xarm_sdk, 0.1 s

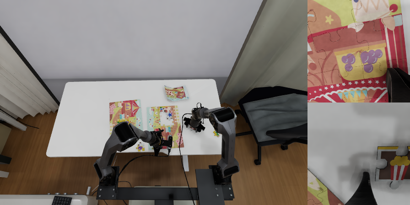R 300 -207 14, -1 0 -100, -53 -85 1, 62. L 179 18 15, 10 -17 -98, -98 12 -13, 0. Camera -142 33 1144, 50 2 -87, -1 -100 -2
right.set_servo_cartesian([299.6, -206.5, 13.7, 179.6, 0.8, -31.7])
right.set_gripper_position(527)
left.set_servo_cartesian([179.0, 17.8, 15.4, -172.7, -8.7, -98.3])
left.set_gripper_position(0)

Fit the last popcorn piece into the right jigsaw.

right.set_servo_cartesian([295.0, -208.4, 10.5, 179.4, 1.0, -31.6])
right.set_gripper_position(530)
left.set_servo_cartesian([174.2, 24.3, 2.4, -173.9, -7.4, -98.5])
